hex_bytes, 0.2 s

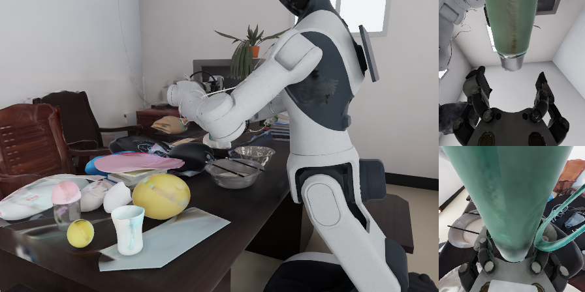R -17 289 1461, -60 7 -79, -80 0 61, 89. L -37 108 1402, 37 -9 93, -93 -1 37, 97. Camera 493, 0 26 97, 100 0 0

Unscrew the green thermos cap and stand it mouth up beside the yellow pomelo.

8008008008008008009907FE80390B80080080030B
